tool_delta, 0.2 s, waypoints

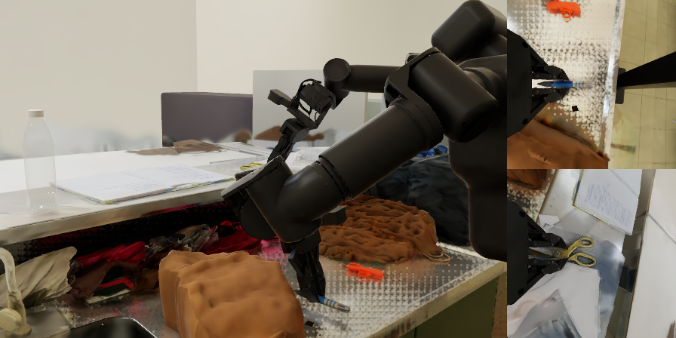R 64 265 1434, -44 85 30, 55 -1 83, 21. L 147 489 1008, 27 96 -11, -64 10 -76, 16. Camera 520, 0 19 98, 100 -1 0

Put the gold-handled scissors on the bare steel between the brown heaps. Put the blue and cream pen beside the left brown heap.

R500501500501500500479 L499501505499500499484
